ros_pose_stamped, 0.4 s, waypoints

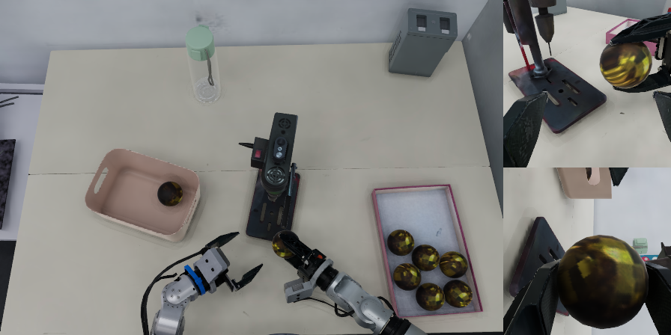R 292 -12 94, 64 76 -15, 18 4 98, 56. L 270 68 111, 58 -79 -19, -80 -60 3, 80. Camera 55 58 1079, 39 0 -92, 3 -100 1
right_pose: {position: {x: 0.2922, y: -0.0119, z: 0.0943}, orientation: {x: 0.300, y: 0.695, z: 0.625, w: 0.190}}
right_gripper: {position: 0.0564}
left_pose: {position: {x: 0.2697, y: 0.0677, z: 0.1113}, orientation: {x: 0.692, y: -0.337, z: 0.566, w: 0.296}}
left_gripper: {position: 0.0805}

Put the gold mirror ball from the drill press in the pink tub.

right_pose: {position: {x: 0.2835, y: 0.0139, z: 0.0923}, orientation: {x: 0.227, y: 0.714, z: 0.633, w: 0.196}}
right_gripper: {position: 0.0497}
left_pose: {position: {x: 0.2831, y: 0.0120, z: 0.0973}, orientation: {x: 0.682, y: -0.357, z: 0.562, w: 0.303}}
left_gripper: {position: 0.0812}
